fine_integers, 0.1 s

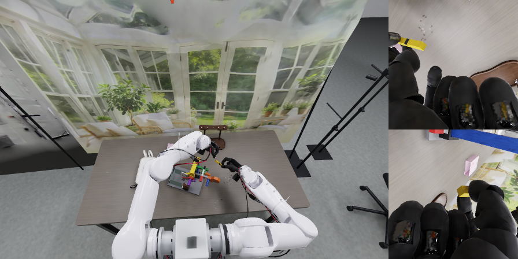R 475 -216 203, 17 96 -22, -84 25 48, 7, tips -10 -142 202, -1 -148 191, -10 -118 108, 4 -116 106, 15 -113 97. L 516 -171 252, -57 -34 -75, 82 -28 -50, 24, tips -14 142 197, -3 160 185, -8 128 111, 4 125 96, 20 119 86. Camera -103 -8 1268, 65 -3 -76, -5 -100 -1
47487,-21573,20302,-8628,18129,13152,711,-965,-14150,20199,-50,-14778,19086,-979,-11764,10796,415,-11555,10643,1525,-11267,9665,51631,-17070,25240,-21850,-18157,10648,2410,-1389,14197,19663,-349,16027,18470,-785,12842,11127,434,12487,9634,2029,11870,8622

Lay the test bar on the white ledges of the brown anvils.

47481,-21600,20284,-8636,18122,13146,0,-972,-14147,20202,-57,-14796,19098,-969,-11758,10807,422,-11552,10652,1509,-11276,9642,50814,-17538,23712,-21833,-18040,10729,2673,-1365,14212,19656,-338,16001,18455,-801,12849,11108,433,12488,9632,2028,11871,8621
